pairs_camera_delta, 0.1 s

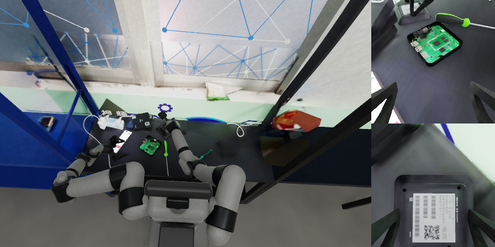R -127 31 1375, -36 13 92, 74 -56 37, 82. L -363 146 1230, 77 2 64, 38 80 -47, 89. Camera 1221, 2 -52 -85

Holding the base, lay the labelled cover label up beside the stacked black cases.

R: position x=-3 y=-1 z=+6 rotation rx=+1.0 ry=+0.2 rz=-0.2 grip=-12 | L: position x=+2 y=+1 z=+0 rotation rx=+0.2 ry=+0.5 rz=-0.4 grip=+1
